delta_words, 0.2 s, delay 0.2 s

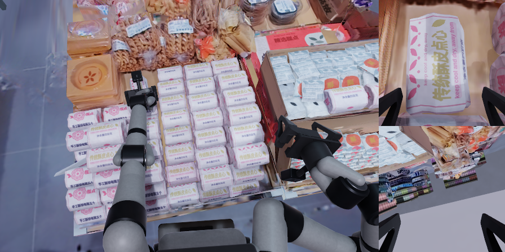R 254 590 284, -6 39 92, -96 -29 6, 89. L -233 1037 652, -17 75 64, 97 3 22, 89. Camera 1103, -2 90 43, 100 2 0

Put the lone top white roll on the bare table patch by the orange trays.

R close 1 L left 5 up 92 away 11 tipaway 1 tipleft 1 open 1
